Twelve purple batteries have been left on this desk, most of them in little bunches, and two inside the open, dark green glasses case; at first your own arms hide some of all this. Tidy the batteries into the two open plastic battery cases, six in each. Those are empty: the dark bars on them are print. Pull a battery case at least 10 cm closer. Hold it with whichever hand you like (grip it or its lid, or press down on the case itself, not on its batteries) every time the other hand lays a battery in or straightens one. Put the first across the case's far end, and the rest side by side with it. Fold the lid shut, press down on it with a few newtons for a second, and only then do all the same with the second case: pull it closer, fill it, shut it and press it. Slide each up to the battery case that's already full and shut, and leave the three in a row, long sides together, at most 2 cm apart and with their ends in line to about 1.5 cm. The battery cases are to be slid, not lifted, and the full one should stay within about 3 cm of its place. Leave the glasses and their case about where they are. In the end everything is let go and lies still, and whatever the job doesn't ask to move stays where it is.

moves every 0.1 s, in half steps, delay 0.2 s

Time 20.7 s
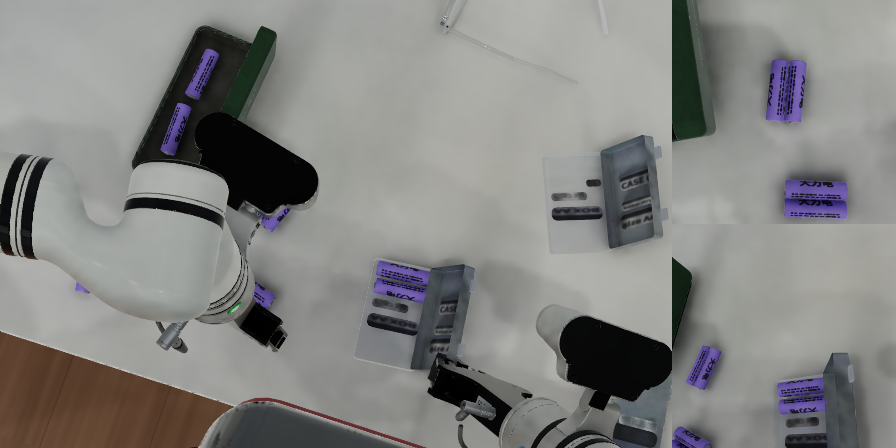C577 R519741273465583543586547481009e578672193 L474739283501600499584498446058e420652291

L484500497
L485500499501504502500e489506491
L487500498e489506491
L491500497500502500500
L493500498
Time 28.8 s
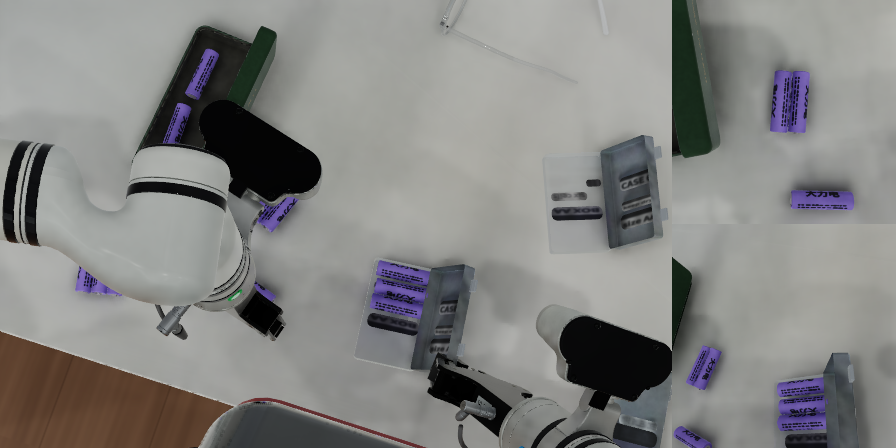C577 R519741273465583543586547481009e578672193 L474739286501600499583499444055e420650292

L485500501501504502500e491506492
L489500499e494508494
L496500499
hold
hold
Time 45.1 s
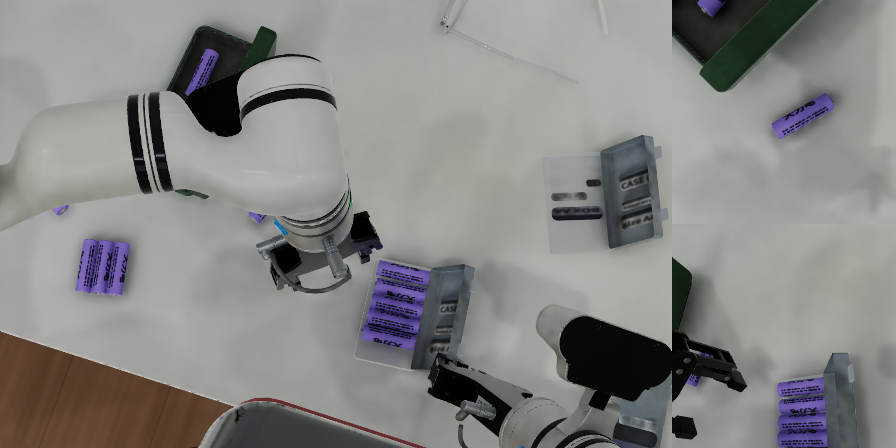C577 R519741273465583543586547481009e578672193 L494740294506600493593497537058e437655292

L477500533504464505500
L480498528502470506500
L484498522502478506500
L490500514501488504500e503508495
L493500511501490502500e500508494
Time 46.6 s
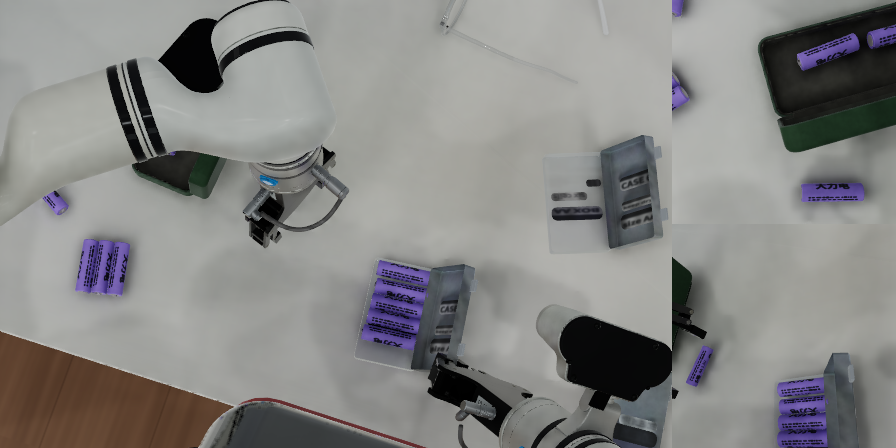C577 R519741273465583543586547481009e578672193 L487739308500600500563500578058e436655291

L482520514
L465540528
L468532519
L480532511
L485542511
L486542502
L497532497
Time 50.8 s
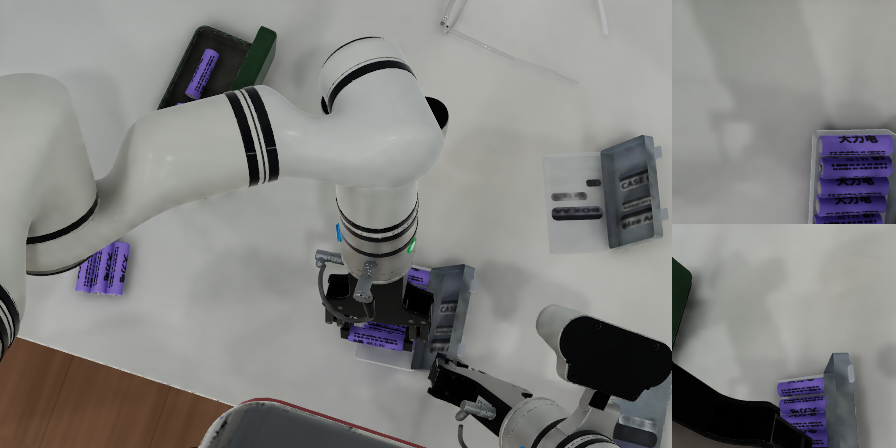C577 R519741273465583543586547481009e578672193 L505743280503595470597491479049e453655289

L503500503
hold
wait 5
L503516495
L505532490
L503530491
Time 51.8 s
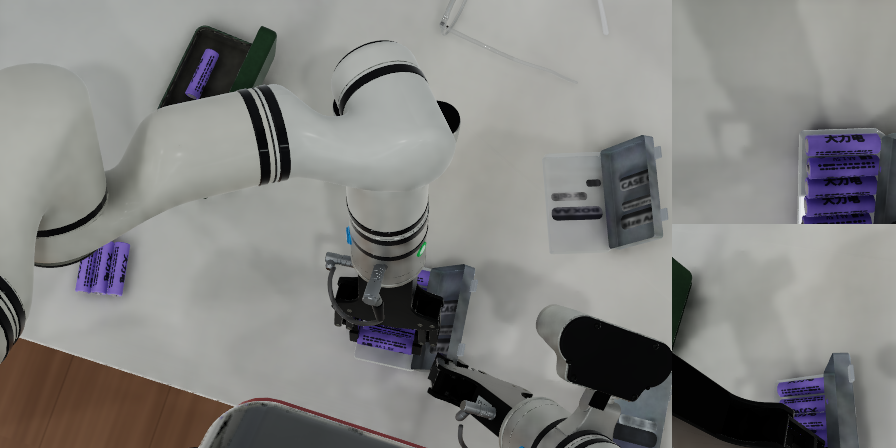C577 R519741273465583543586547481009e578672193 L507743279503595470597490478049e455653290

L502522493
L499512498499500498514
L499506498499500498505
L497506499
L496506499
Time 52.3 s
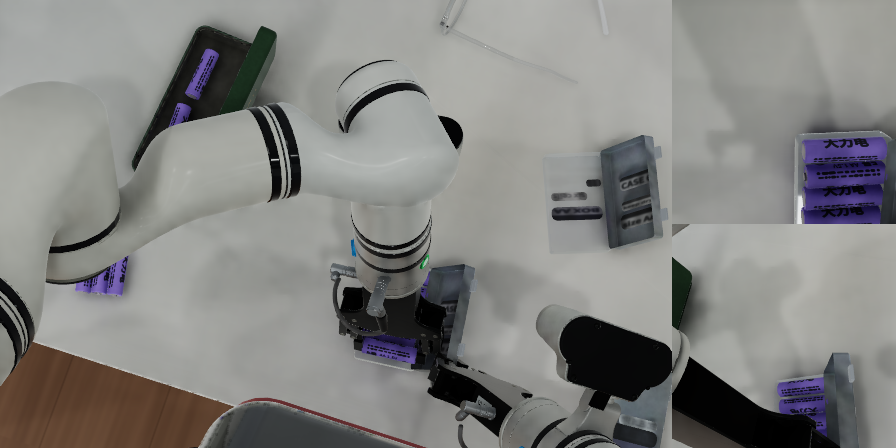C577 R519741273465583543586547481009e578672193 L508748278504595469597489477052e456655288

L496506499
L496506499
L486506502
L478504505
L465484509e467484521
L456462512e455476531
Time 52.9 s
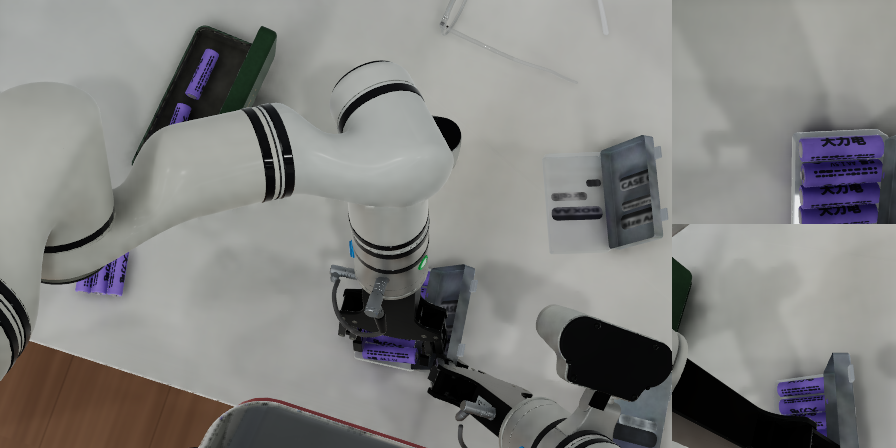C577 R519741273464583543586547481009e578672193 L508748277505595469597487477054e454655288

L447460519503506501500
L435470519502512499500
L446482515502508499500
L448492515504518499500
L442498515507532496500
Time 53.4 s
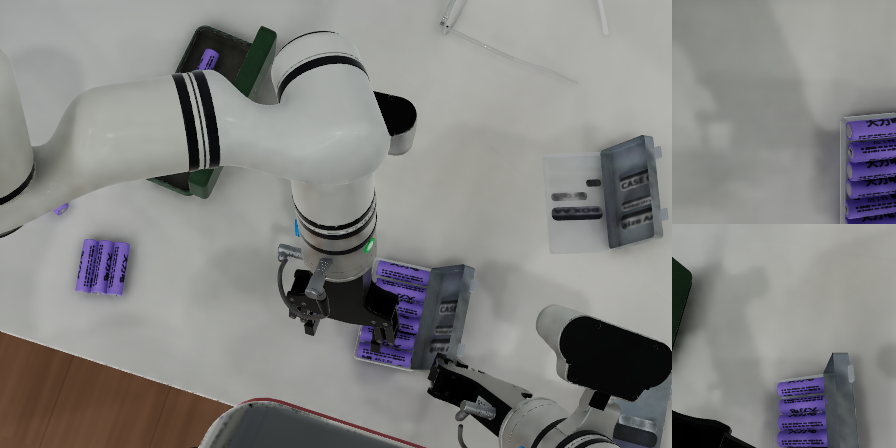C577 R519741273464583543586547481009e578672193 L496740280503595470595488472053e443651293

L431500520508534498505
L429502521508534498505
L431500520507534496500
L431500520509534495500
L432500522510534497500
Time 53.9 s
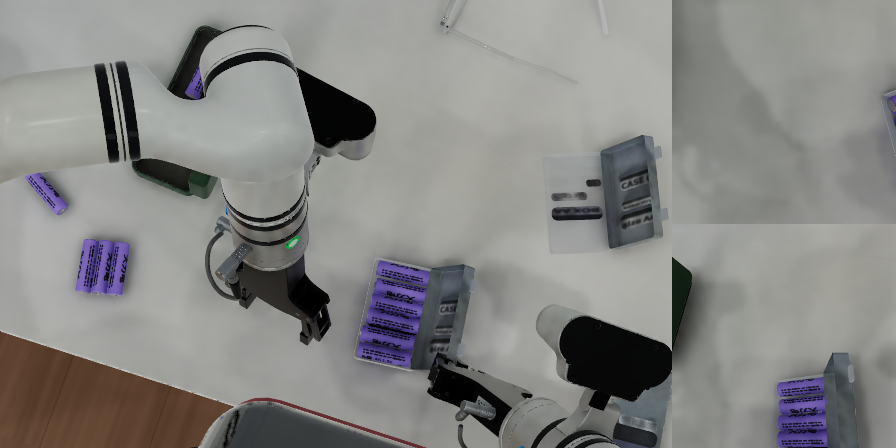C577 R519741273464583543586547481009e578672193 L482739284499597475582487445057e431649295

L431500520508536498500e446496488
L433500520507534496500e443496485
L432500518507532496500
L431500520509534495500
L430500518509536495500
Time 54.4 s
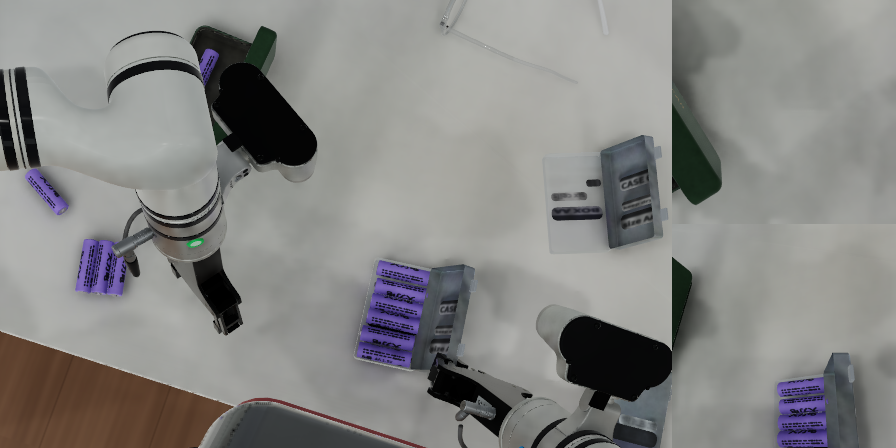C577 R519741273464583543586547481009e578672193 L465739289496598482558488419057e417647293

L430500518508534498500
L430500518508534498500
L433500520509534495500
L430498518509532495500
L455498510504518499500e465492476
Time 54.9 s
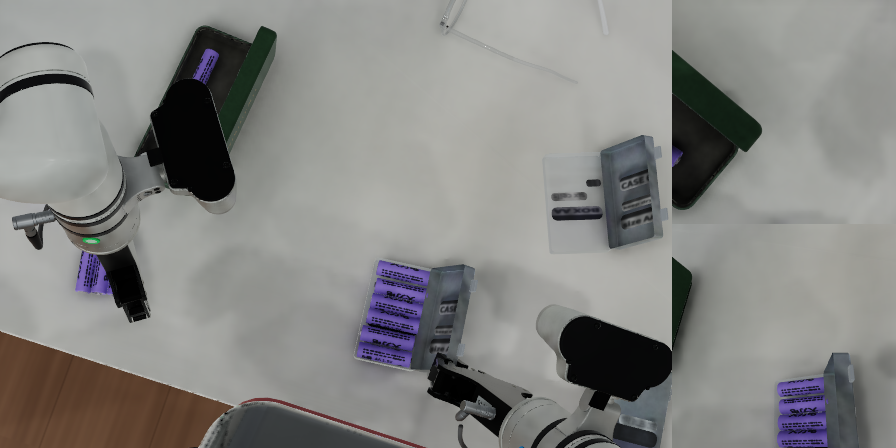C577 R519741273464583543586547481009e578672193 L449739293497600491526492404057e403641289

L461500509504516501500e471494476
L463500510505522496500
L455500510504520499500
L472500505502508499500
L480500502502506499500
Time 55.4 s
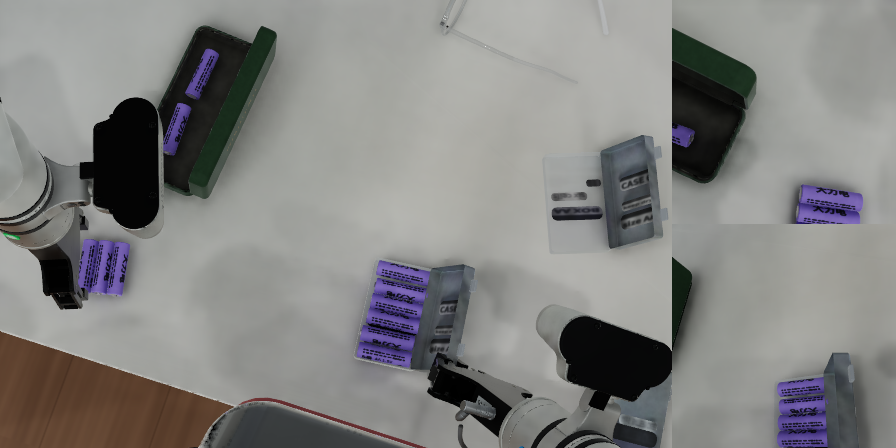C577 R519741273464583543586547481009e578672193 L439739296498600496505496400057e394637283

L476500504504512499500
L476500504502510499500
L480500502502508499500
L482500504502506499500
L482500504502506499500
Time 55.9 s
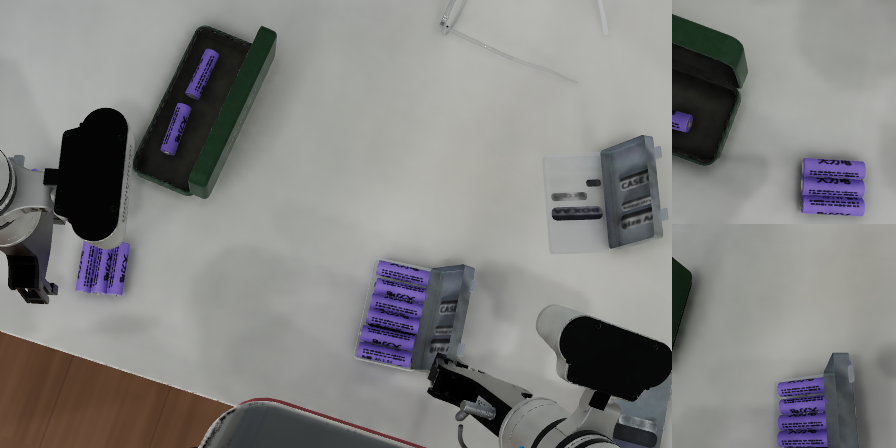C577 R519741273464583543586547481009e578672193 L433739298499600499494498400057e389633279

L484500503502506499500
L484500503500506500500
L488498502
L492498501
L496500499
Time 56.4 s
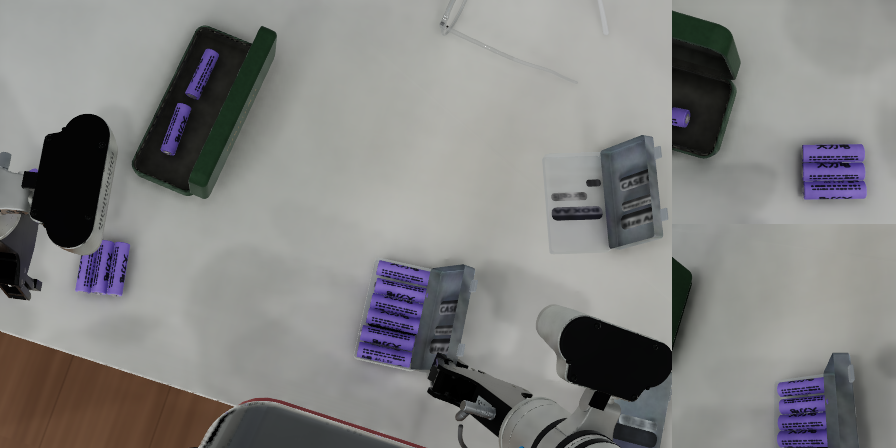C577 R519741273464583543586547481009e578672193 L430739299500600500487500401057e387632278

hold
hold
R500500500500498500521
R500500500500498500521
R503500501500500500516
hold
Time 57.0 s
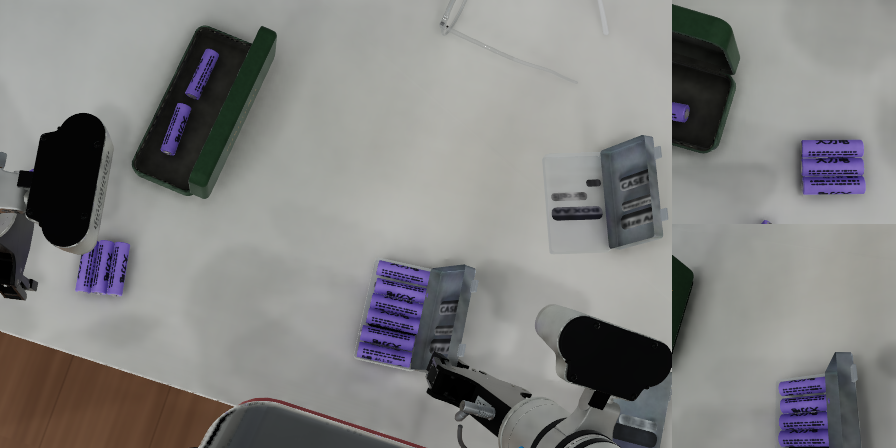C577 R519741273464583543586547481020e578672193 L429739299500600499488499401057e387631277

hold
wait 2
R484492503503486495510
R467484509505470490510
R456480508505464490517
R458482507505464490512
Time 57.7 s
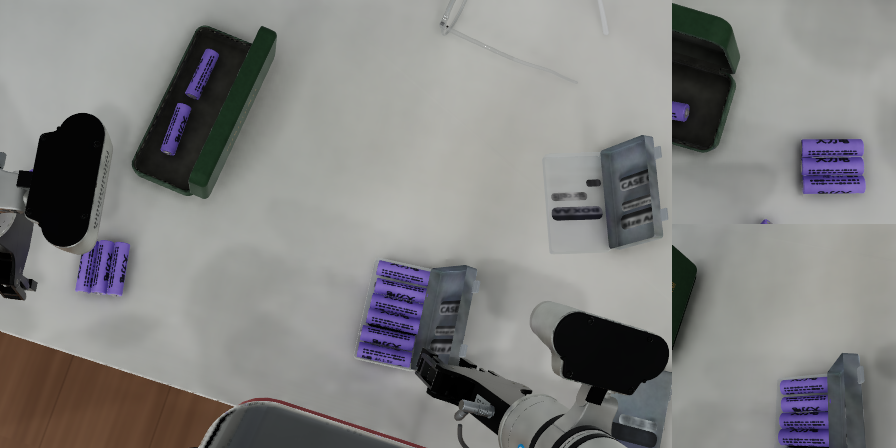C577 R519741273464584542588545484033e579672195 L429739299500600499488499401057e387631277

R465490503505464488507
R469496502505464488500
R472502503505464488500
R471504507505464488500
R481504513505464490500e497490556
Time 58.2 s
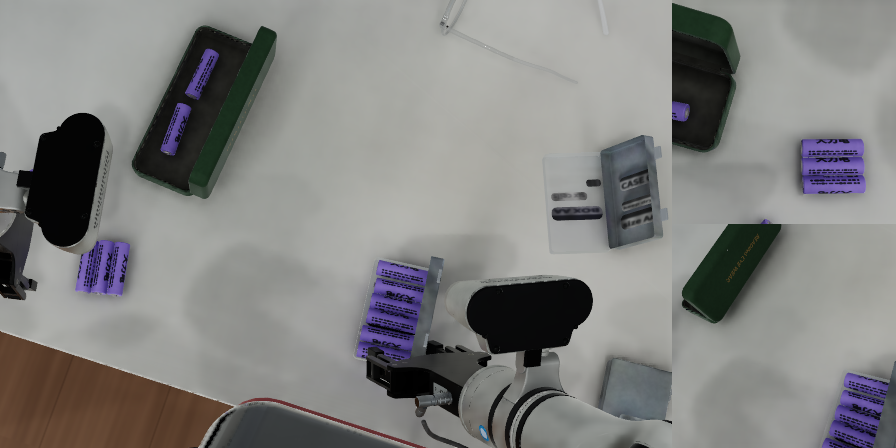C577 R510737275461586534592536515049e581672211 L429739299500600499488499401057e387631277

R492504515505462490500e502486552
R499506517505466488500
R499506517505466488500
R499504517505464488500
R502504520505466488500
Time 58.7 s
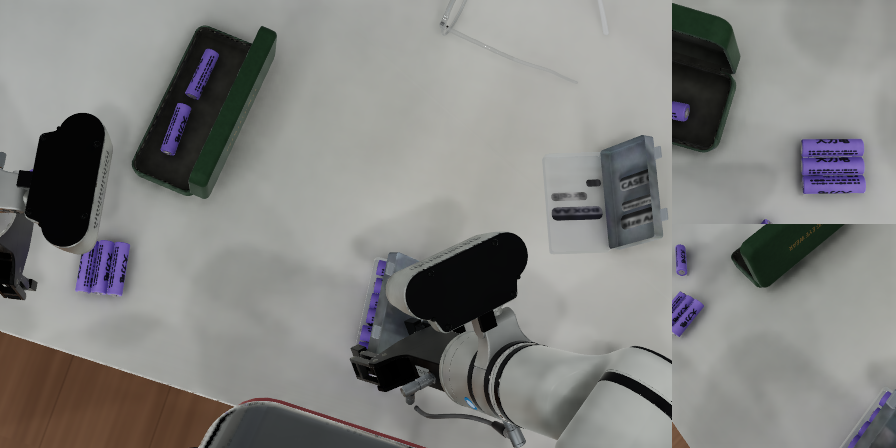C577 R507739278461589524585525546049e581669226 L429739299500600499488499401057e387631277

R502504518505466490500
R502504518505466490500
R501506516505466488500
R499506517505464488500
R498508513505464488500
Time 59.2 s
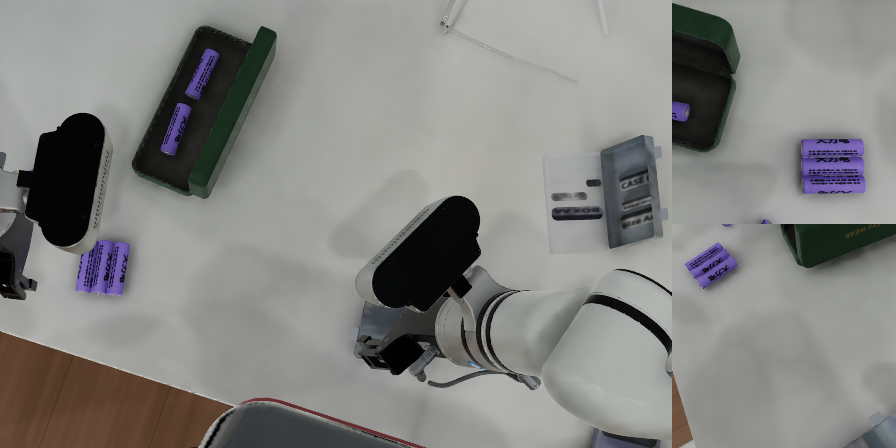C577 R508741283464592515566513574049e580662240 L429739299500600499488499401057e387631277

R497510511505466488500e476488531
R496514508505466488500e473492528
R496516506503466491500
R496516501503466491500
R497516499503472491500
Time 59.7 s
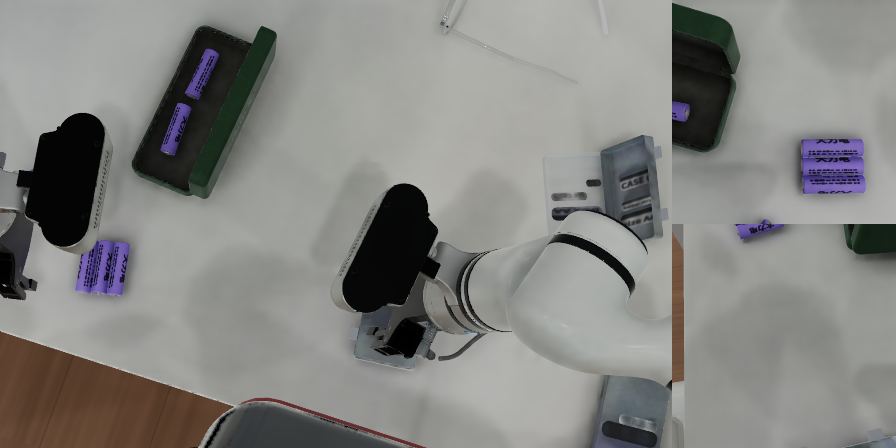C577 R508744287471595509539503592049e575658248 L429739299500600499488499401057e387631277

R495512497502480493500
R497512497501490497500
R497512499
R499516498
R501514497
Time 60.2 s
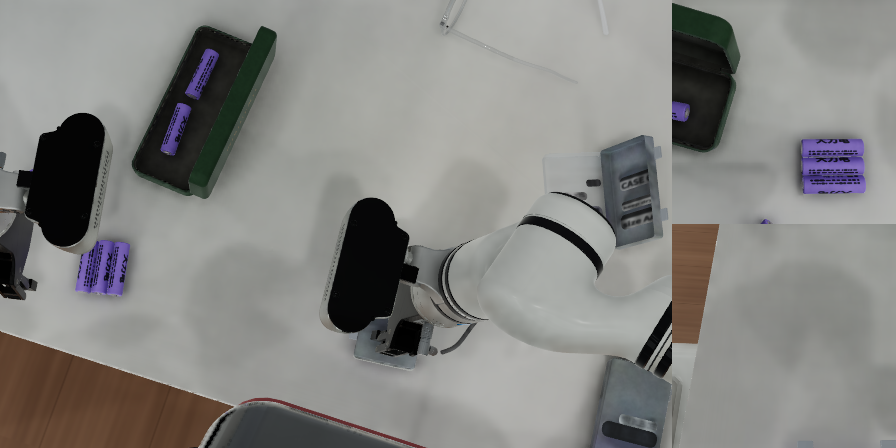C577 R508747287475597506522500597049e572656252 L429739299500600499488499401057e387631277

R501514497
R503514495
R503514495
R503514495
R503514495
R504514494
R504514494
R504514494
R504514494
R504514494
R504514494
R504514494
R504514494
R504514494
R504514494
R504514494
R504514494
R504514494
R504514494
R504514494
R504512494
R504514494
R504514494
R503508497
R503504497
R503504497
R503506497
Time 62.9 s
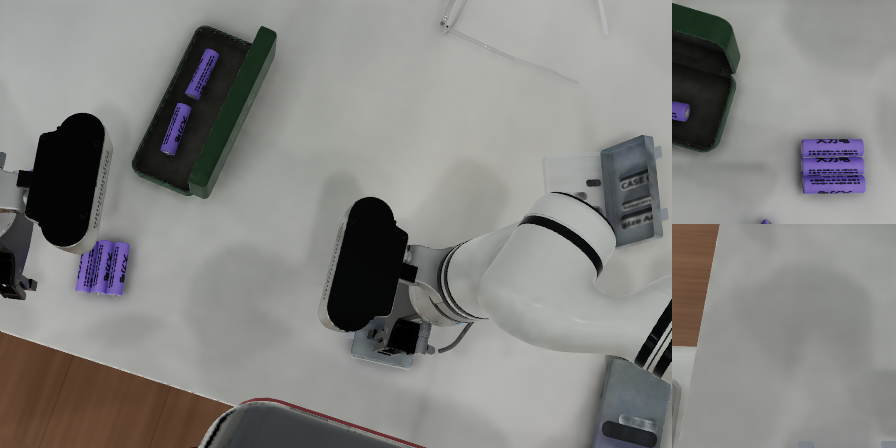C577 R507747287474596506522500597049e571656252 L429739299500600499488499401057e387631277

R503506497
R503506497
R503506497
R503506497
R503506497
R503506497
R503506497
R503506497
R503506497
R503506497
R503506497
R503506497
R503506497
R503506497
R503506497
R503506497
R503506497
R503506497
R503506497
R487494500
R473482502
R450488508
R440502511
R459524503
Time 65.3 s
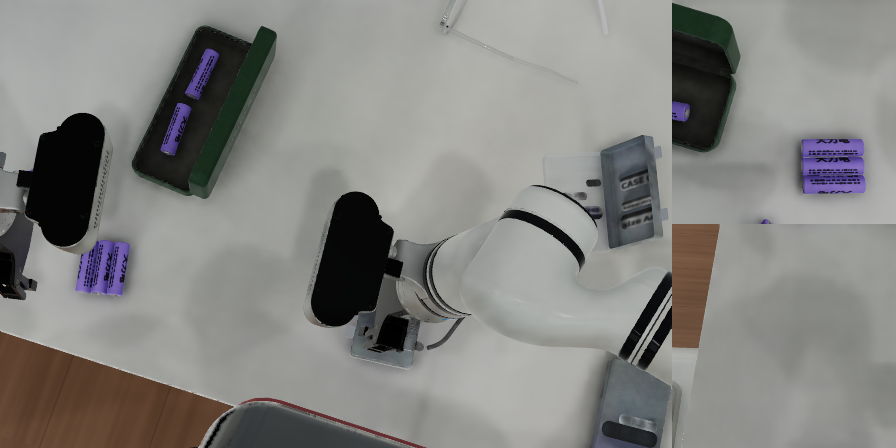C577 R504746288475597506523500597049e569656254 L429739299500600499488499401057e387631277

R481538500500500500500
R513530494e506498500
R525510488e527490500
R538500500500512500500
R540502506500524500500
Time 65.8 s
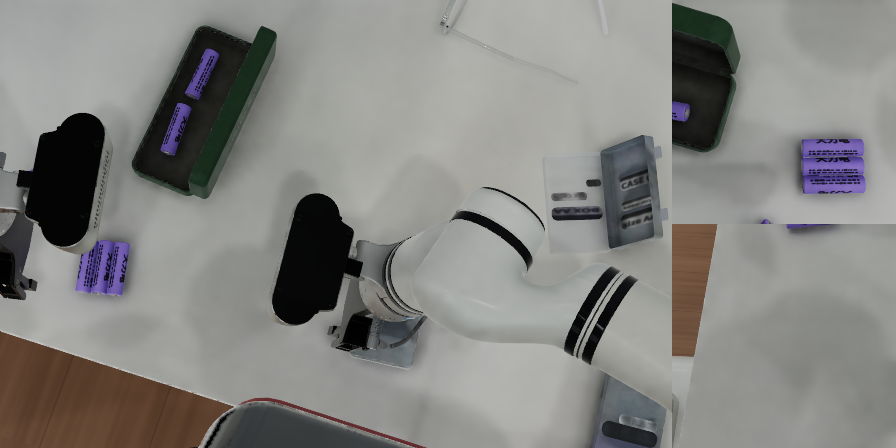C577 R499751288475597506523500597049e563657255 L429739299500600499488499401057e387631277

R538502507500526500500
R537502505499528498500
R540502502499528498500
R542502499500528500500
R554502491499528498500
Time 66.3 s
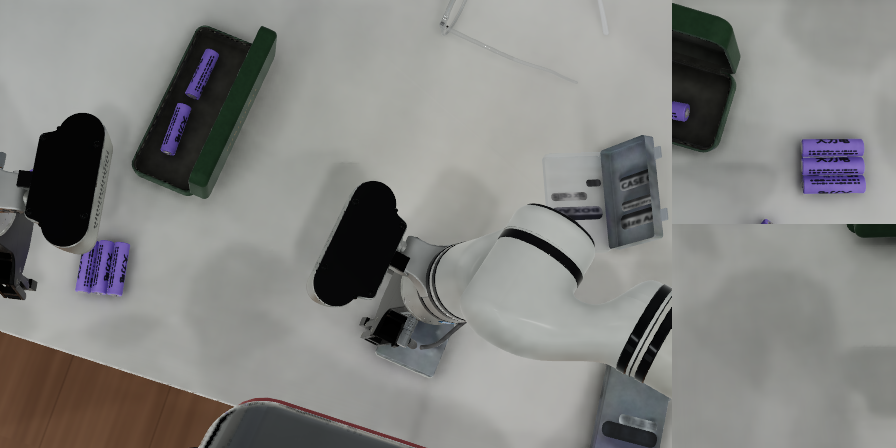C577 R507751290476596511544500590049e570657252 L429739299500600499488499401057e387631277

R563502481499526498500
R565504468499516498500
R566506457
R558504452499490498500
R553504449499480498500
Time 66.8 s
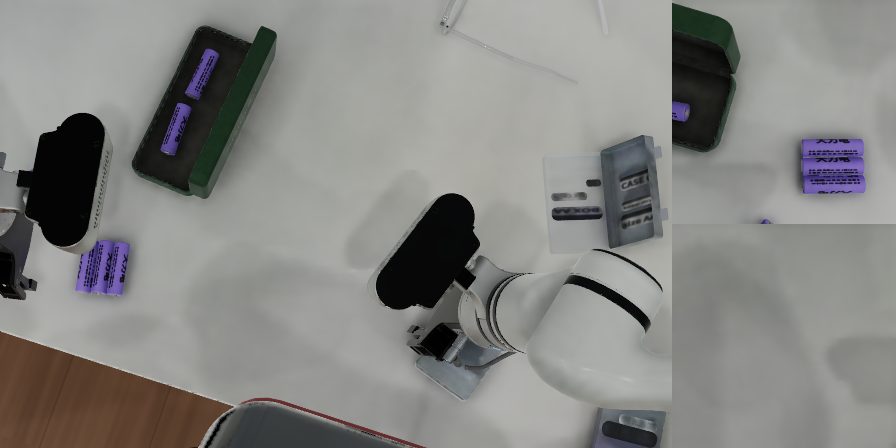C577 R519750287479596516560500580049e580659245 L429739299500600499488499401057e387631277

R542502455499476498500
R535502459500474500500
R526502464498472501500
R525504467497474499500
R523502474499476498500
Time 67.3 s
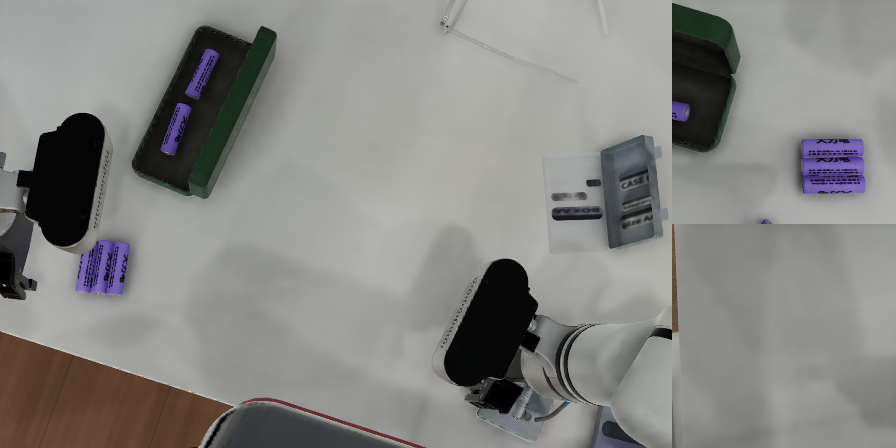C577 R530751275476596512542499591049e592654237 L429739299500600499488499401057e387631277

R525500475500476500500
R529500480498486501500
R531500486
R517476494e514490485
R507450502500502500500e515482493
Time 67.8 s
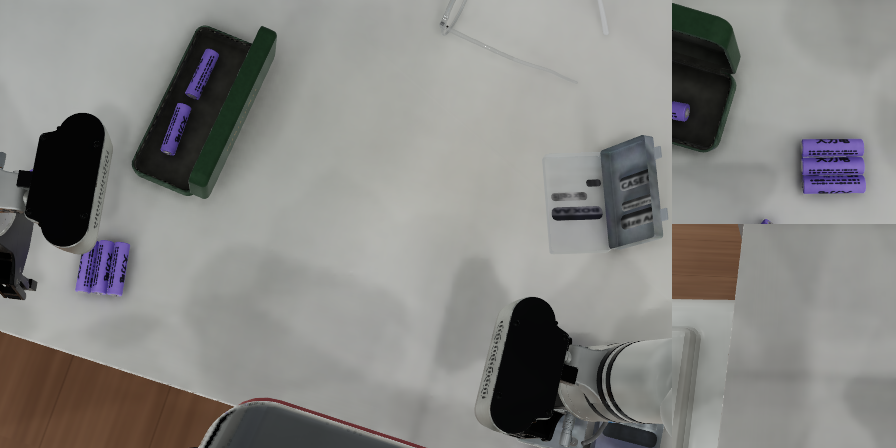C577 R536751269475596507525500597049e597649235 L429739299500600499488499401057e387631277

R509452514497518505500
R523466520492530509500
R531478526493534511484
R533486525494536513484
R535490524492536513490
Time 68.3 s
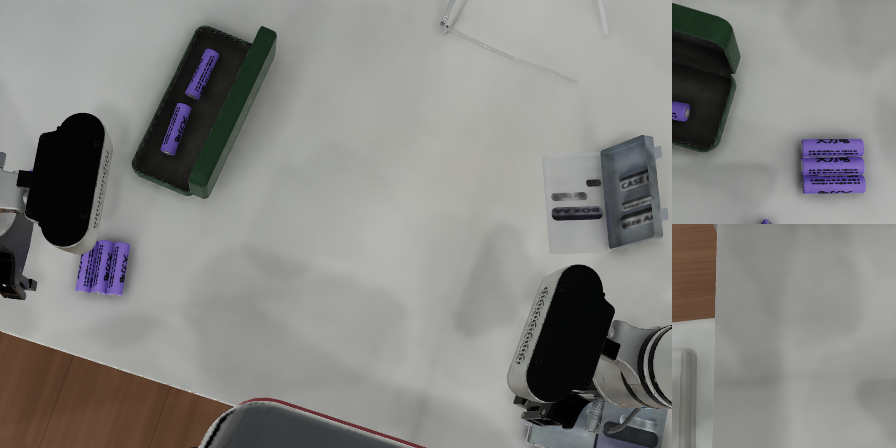C577 R540741272471595508539504592047e601645232 L429739299500600499488499401057e387631277

R535490524492534513500
R532490527494534513500
R532492527494536513500
R532490527494536513500
R533490525492536513500
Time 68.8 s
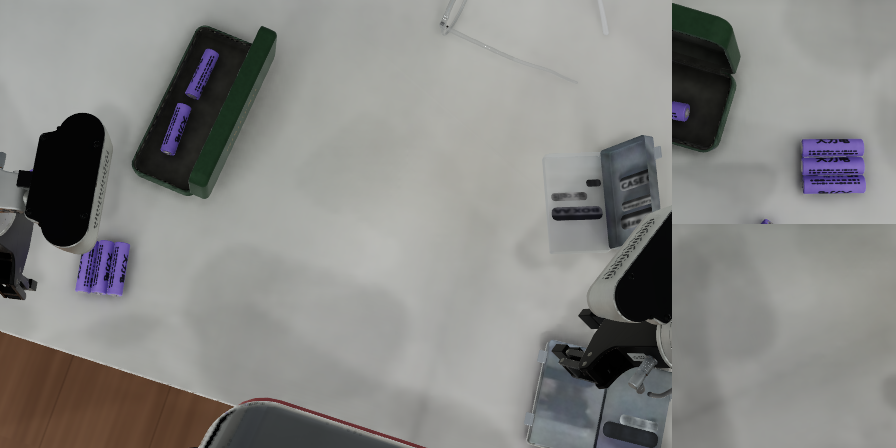C577 R548738279464592512562514577035e604643227 L429739299500600499488499401057e387631277

R533490525492534513500
R533492525492534513500
R531492526494534513500e498512486
R531490526494534513500e498512486
R528492522492534513500
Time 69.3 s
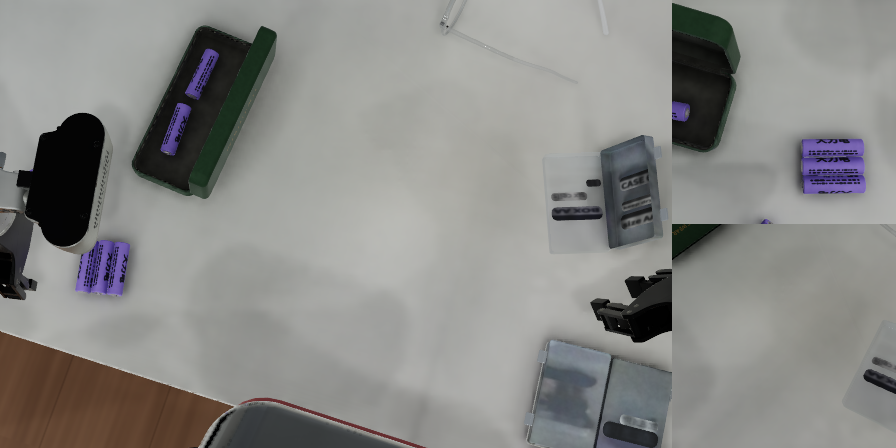C577 R556736287458589519581527553035e605643223 L429739299500600499488499401057e387631277

R529492524492536513500
R524492524494532513500
R521494520495526510500
R518494515494520508500
R509496508497510505500
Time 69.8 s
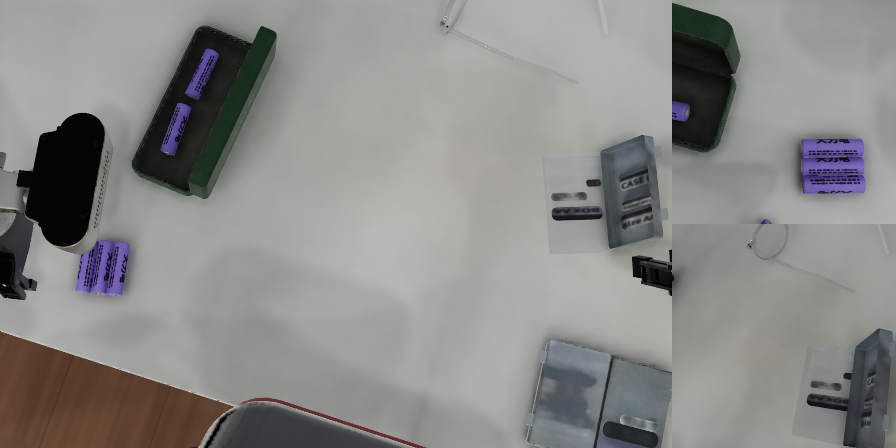C577 R565733295456585528589539521035e605645221 L429739299500600499488499401057e387631277

R505496509497510505500
R507498508497512505500
R509498508497510505500
R507496508497510505500
R507498508497510505500
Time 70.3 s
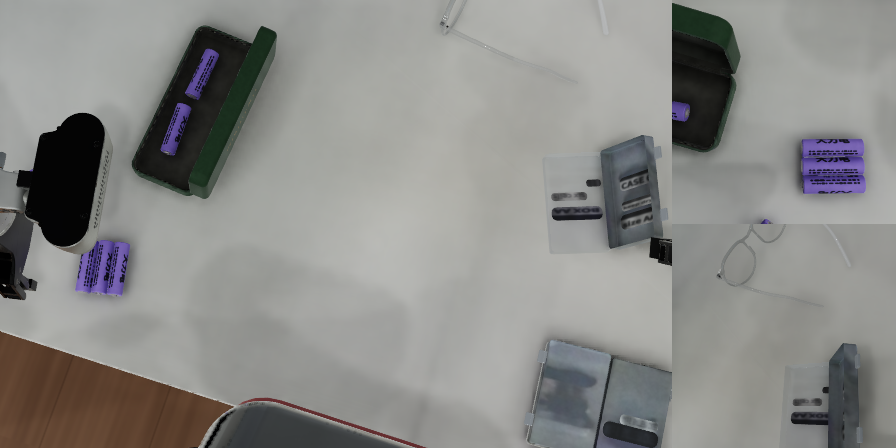C577 R568732297455584531589544510035e605645221 L429739299500600499488499401057e387631277

R508496510499510504500
R504498505499506503500
hold
hold
hold
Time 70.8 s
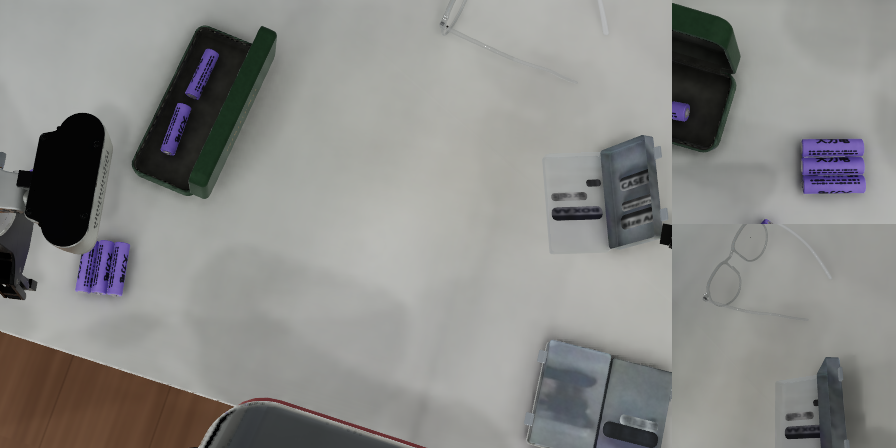C577 R571731299455583533588547502035e605645221 L429739299500600499488499401057e387632278

hold
R489520504 L522520497
R480540511 L544540494
R481532506 L537530492
R485522507 L523530494
R488524508 L520542498503500501500
R485526507 L522540495
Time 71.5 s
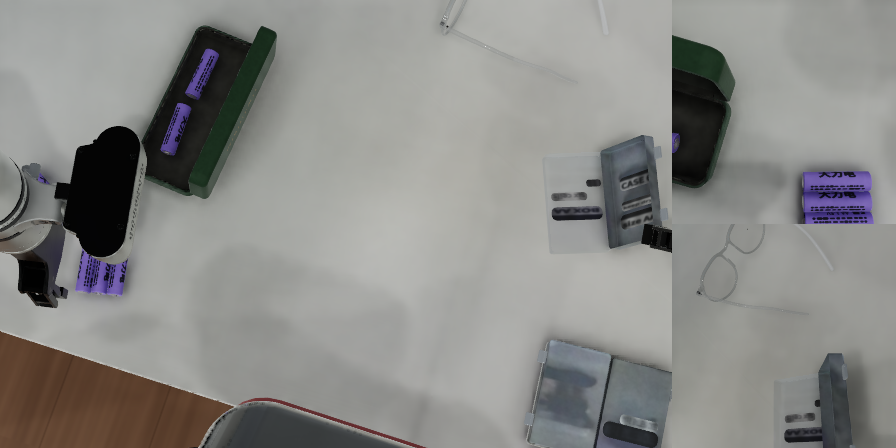C577 R568737301455583533588547502035e602649224 L434744298500600500488500401057e391637279

R485522507 L512530498
R491512505500500500472 L502516499500500500483
R496504501500500500472 L501506496499500498483
R500502500499500498483 L501502497499500498490
L501502497500500500493
